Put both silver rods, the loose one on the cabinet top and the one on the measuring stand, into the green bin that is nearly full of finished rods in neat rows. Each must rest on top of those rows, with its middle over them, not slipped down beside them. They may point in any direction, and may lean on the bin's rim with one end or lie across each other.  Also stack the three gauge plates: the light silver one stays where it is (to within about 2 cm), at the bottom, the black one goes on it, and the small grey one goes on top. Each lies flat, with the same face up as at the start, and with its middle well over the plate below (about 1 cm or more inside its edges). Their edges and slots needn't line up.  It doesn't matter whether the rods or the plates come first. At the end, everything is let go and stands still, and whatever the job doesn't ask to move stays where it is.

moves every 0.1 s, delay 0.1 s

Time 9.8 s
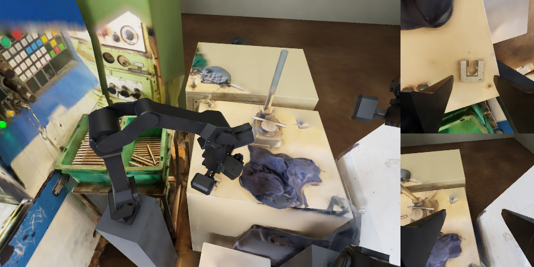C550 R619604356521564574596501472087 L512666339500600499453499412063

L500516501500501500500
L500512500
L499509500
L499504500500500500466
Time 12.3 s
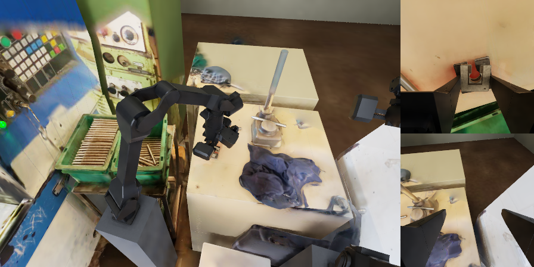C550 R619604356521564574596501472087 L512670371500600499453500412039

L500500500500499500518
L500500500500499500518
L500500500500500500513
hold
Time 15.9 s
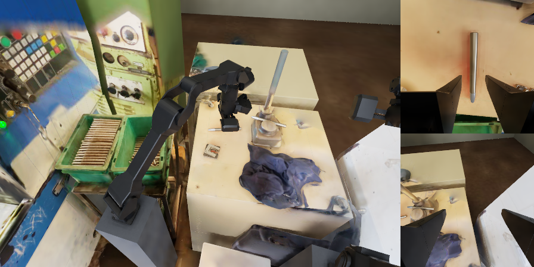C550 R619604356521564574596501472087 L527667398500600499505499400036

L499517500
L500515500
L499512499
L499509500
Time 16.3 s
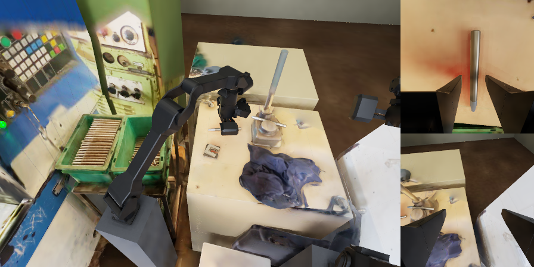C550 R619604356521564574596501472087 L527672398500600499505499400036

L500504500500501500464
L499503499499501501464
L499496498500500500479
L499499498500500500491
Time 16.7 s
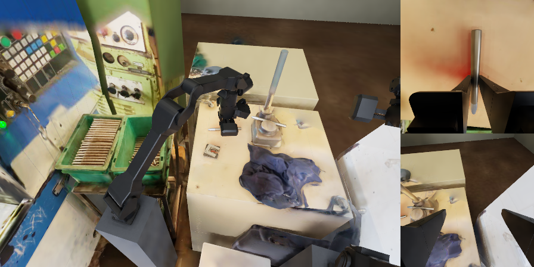C550 R619604356521564574596501472087 L526673398500600500505500400010

L500501498499500500491
L499502499499500501491
hold
hold
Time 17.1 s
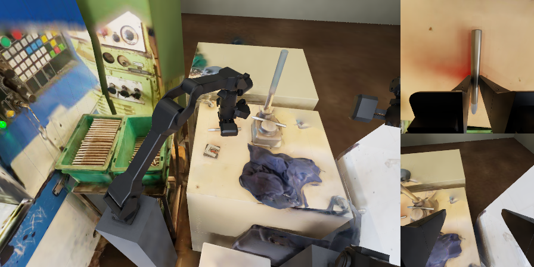C550 R619604356521564574596501472087 L526673398500600499505499400010

hold
L497491497500502500491
L495481493501503499491
L481468490502504499491
L467460487502505498491
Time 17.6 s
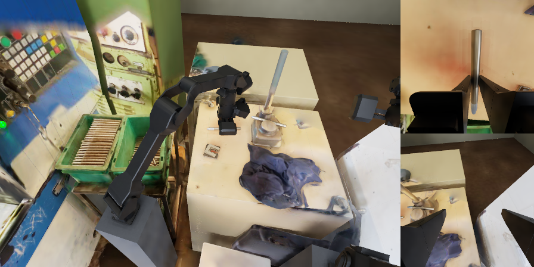C550 R619604356521564574596501472087 L524668396500600499502499400010

L451477491503503498491
L439496494503500498491
L433509497504497498491
L433510497505496498491
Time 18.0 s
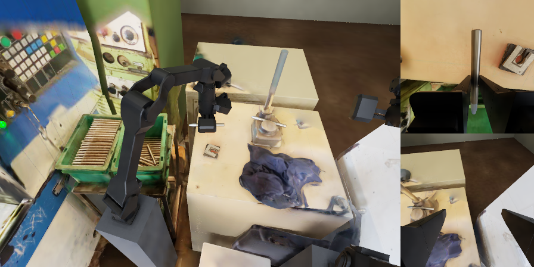C550 R619604356521564574596501472087 L504661392503600503500503400010

L433511497504494499491
L434511497504493499491
L434511497504491500491
L433512497504490500491
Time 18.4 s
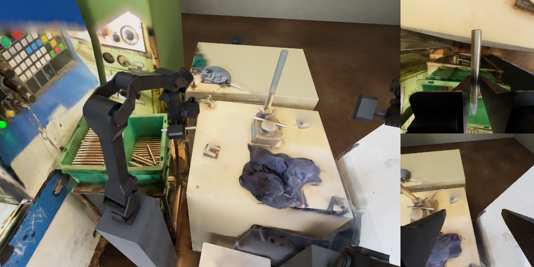C550 R619604356521564574596501472087 L478665391505599509509509401010

L433511497505489501491
L433510497505488501491
L433511497504487502491
L433511497504486502491
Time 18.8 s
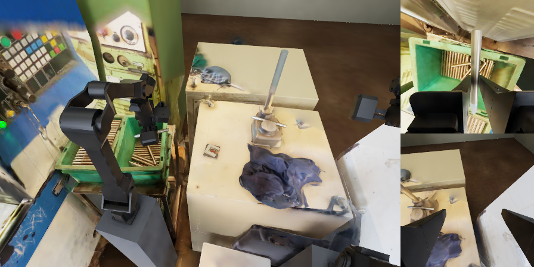C550 R619604356521564574596501472087 L451669389502599516525515404010

L432511496504486503491
L431510496504485503491
L432510496503486503491
L432511496503487504491
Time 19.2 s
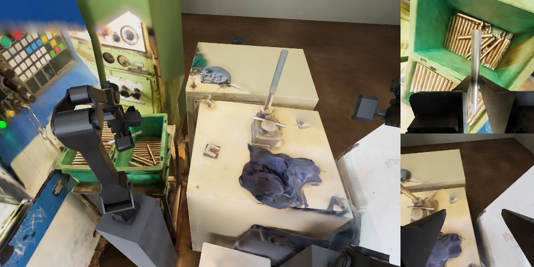C550 R619604356521564574596501472087 L424673387495598520542521412010

L435510497502489504491
L437509497502491504491
L451507497502494504491
L464505498501496503491
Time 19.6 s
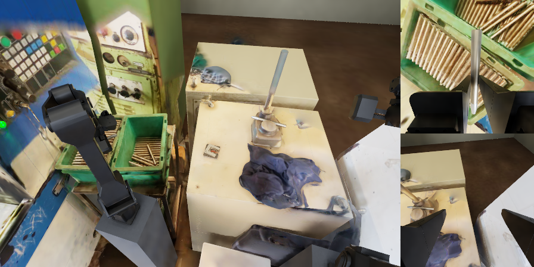C550 R619604356521564574596501472087 L399678386488597522553525419010

L480502500
L487501501500498501491
L494501500
L497500500
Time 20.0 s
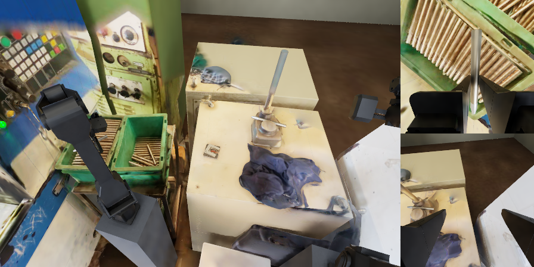C550 R619604356521564574596501472087 L392679385485596522555526421010

hold
hold
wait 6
L496509501500501500491
L491519502500502500491
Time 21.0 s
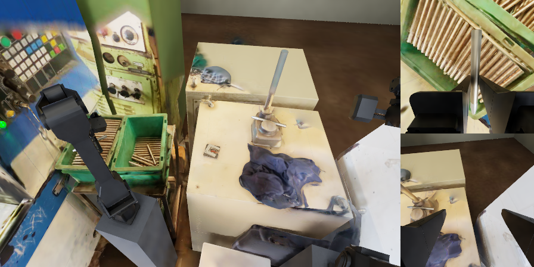C550 R619604356521564574596501472087 L391680385485596522555527421010

L491525502
L493526502
L497519501
L499512501
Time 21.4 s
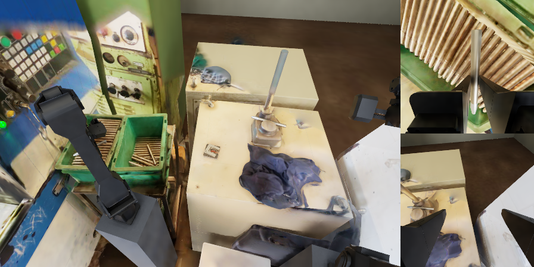C550 R619604356521564574596501472087 L388689386485596522554527420010

L500505500
hold
hold
hold
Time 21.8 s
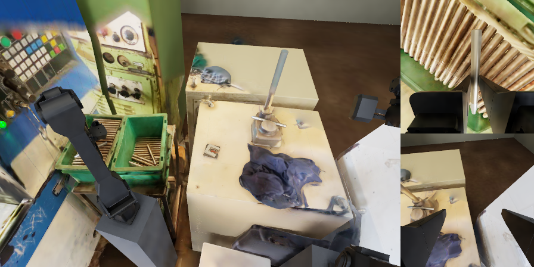C550 R619604356521564574596501472087 L388691386485596522554527420010

R496504505499502507500 L500500500500501500517
R492509510498504513500 L500500500501500500517
R485517519496510524490 L500500500500500500516
R480522526493514531490
R477526529490518535492 L504489499
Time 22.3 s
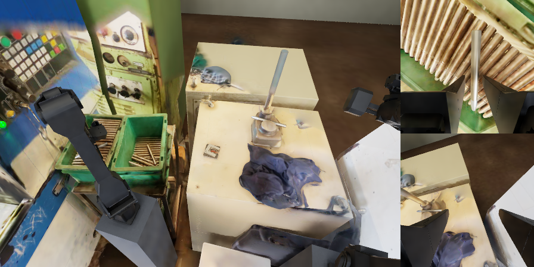C550 R616609361514571569590520462076 L388691386485596523554527420026

R476528530488520536495 L509480498501502500500
R475527531486522535490 L525470497501504500500
R475526531485524534500 L540465495502506500500
R475527530483525531489 L555470495503508499500
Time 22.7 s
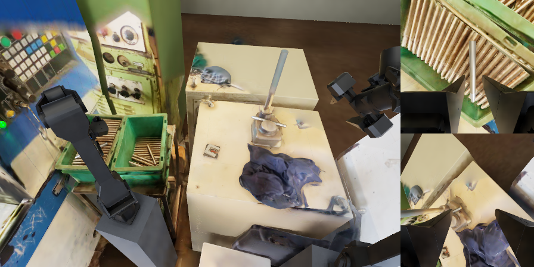C550 R606620373495584554557547433063 L394681386486596525551528419026

R475527530481527529500 L562478495504509498500
R475529529479528526489 L567481496504512497500
R475531528477529525500 L567481496504513497500
R476538526477528521488 L566481495504515497505
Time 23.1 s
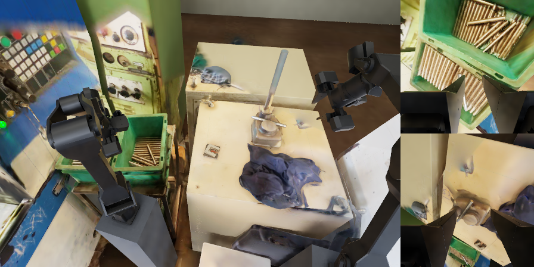C550 R596632385480592535509537408048 L419671384492595532539532414026

R475541524477527519500 L567481495504516496505
R480537517483520513492 L567481495504517496500
R485529510488514508500 L567480496504518495500
R493518505494507504495 L566480495502518495500
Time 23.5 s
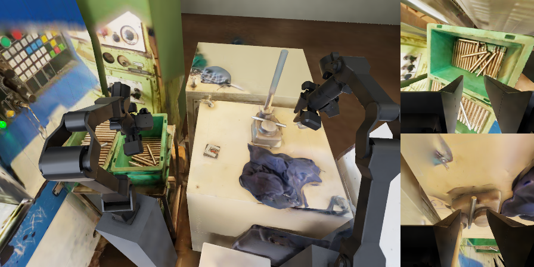C550 R587647392469593517472508404036 L445663383504593537521536409032

R495511503496504503500 L566480495502518495500
R497506501498502501500 L566479495502517495500
R499503501 L566480495501516494500
L566480495500515494505
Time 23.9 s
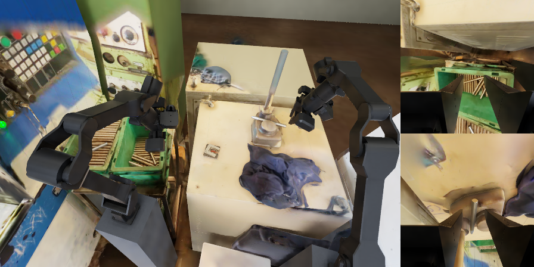C550 R585651393467593515467503406034 L472655381520591537501538407032

L566480495500513494505
L565479495500512494505
L566479495499511494500
L562481496498508494500
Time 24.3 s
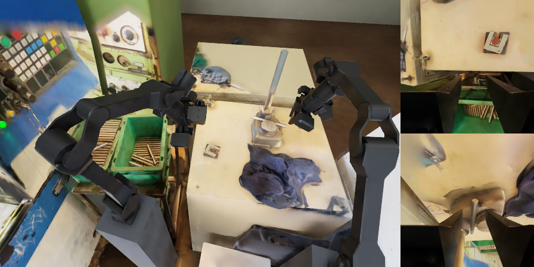C550 R585651393467593515467503406034 L498647380534588532487538409037

L560481496498507494500
L547486496498505496500
L534489497499503497500
L520495498
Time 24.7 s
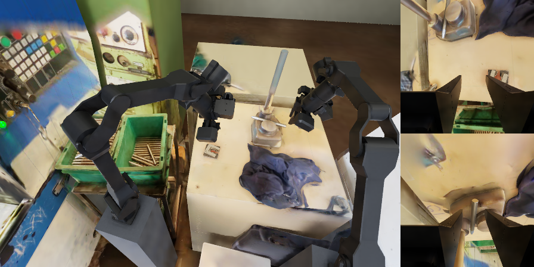C550 R585651393467593515467503406034 L520641378542586527482537409037

L513497499
L505498500
hold
hold
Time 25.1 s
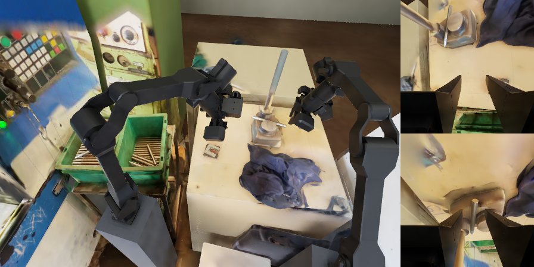C550 R585651393467593515467503406034 L524639378543586526481537409037

hold
R495507500499501501500
R490516500497502502500
R489521501497501501500
R490520503
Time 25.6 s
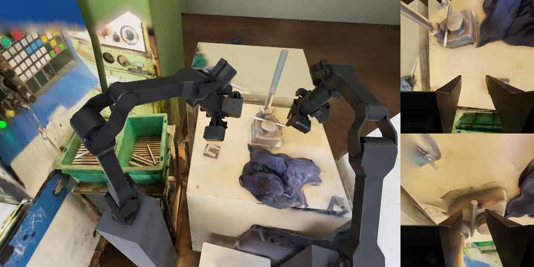C550 R583655393466593513465501406034 L524639378543586526481537409037

R494516503499500501500
R496510502
R499505501500500500466
R500501500500500500466
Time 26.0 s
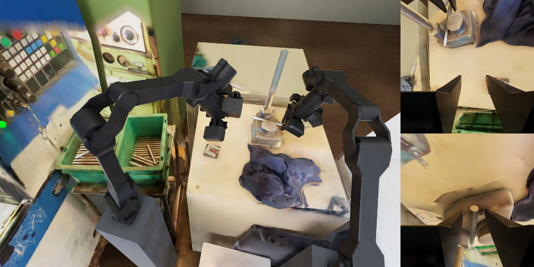C550 R581661394466593512465499406027 L524639378543586526481537409037

R500500500500500500481
R500500500500500500491
R499500500500500500491
R500500500500500500491
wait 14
R500490500501500499491
R499480499502499499491
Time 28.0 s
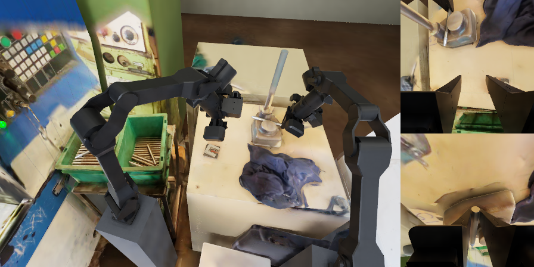C550 R581661394466593512465499406010 L524639378543586526481537409037

R500470498505500498491
R500466496506501498491
R497477474508503495491
R494488453509504493491
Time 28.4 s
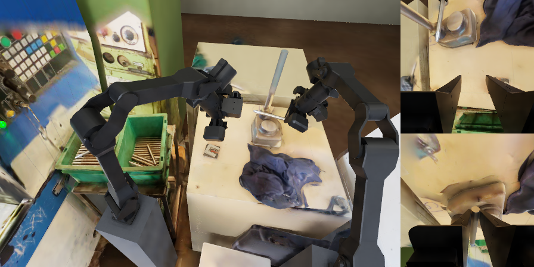C550 R581650392469593518465506407010 L524639378543586526481537409037

R471498455510500493491
R450496470512495495491
R438499488510490497491
R438500499508489498491
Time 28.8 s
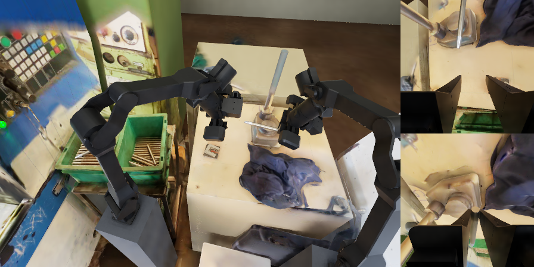C550 R567648377476592529469521407010 L524639378543586526481537409037

R452499504506492498491
R464499503504495499491
R479499502502497500491
R486499502
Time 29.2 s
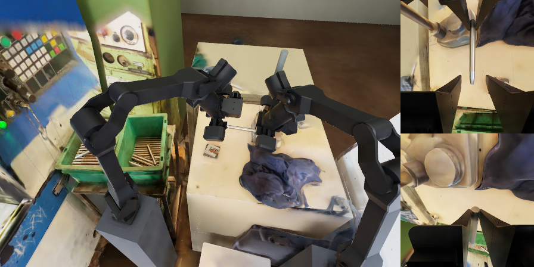C550 R549649377474591533480528406010 L524639378543586526481537409037

R494499502
R498499501
hold
hold
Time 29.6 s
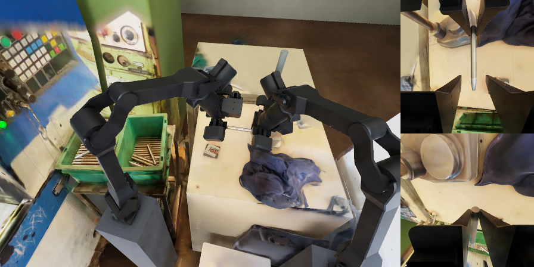C550 R547649377474591533481529406010 L524639378543586526481537409037

R499498501
hold
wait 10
L505509502
L509517504500501500500
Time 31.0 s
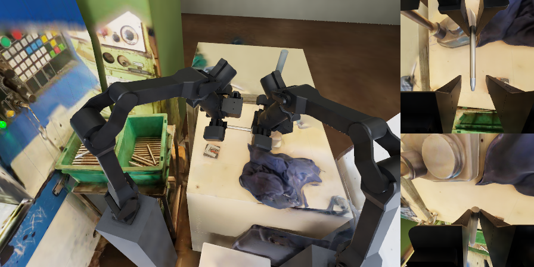C550 R547649377474591533481529406010 L525640378543586526482537409037

L512522505499501500495
L512521505500501500495
L508516504
L505510503
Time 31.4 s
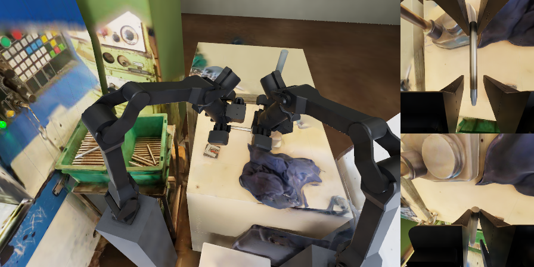C550 R547649377474591533481529406010 L529648380543586526481537409032

L503505501499500500467
L501502500499500500468
L501501500500500500484
L500501500500500500491
